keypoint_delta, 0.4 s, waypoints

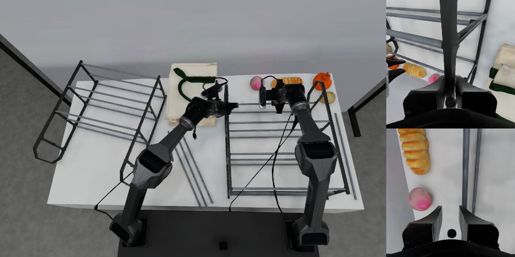R 290 957 533, -3 91 41, -5 41 -91, 25. L 76 905 456, 46 82 34, -88 48 3, 13. Camera 1084, -7 92 38, 100 8 0

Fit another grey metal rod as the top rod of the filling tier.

R589451529521493508492491524 L500500499512494502488506502
